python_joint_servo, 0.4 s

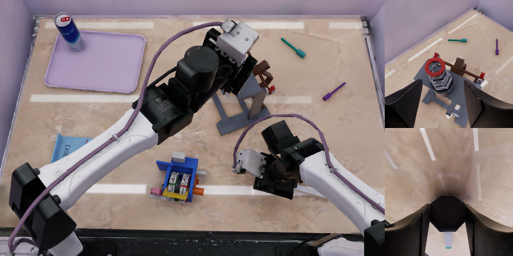R joints 26 82 44 -47 -5 -52, 195 -227 25, 3 11 -99, 97 -23 0, 46. L joints -48 105 96 -5 -10 5, 409 -84 301, 78 -57 -24, -61 -79 -11, 57. Camera 1 -10 907, 37 3 -93, 2 -100 -2
right.servo_j([0.447, 1.435, 0.771, -0.828, -0.082, -0.905])
right.gripper.move(0.046)
left.servo_j([-0.841, 1.828, 1.676, -0.084, -0.175, 0.080])
left.gripper.move(0.057)

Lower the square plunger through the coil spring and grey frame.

right.servo_j([0.451, 1.381, 0.856, -0.959, -0.078, -0.902])
right.gripper.move(0.000)
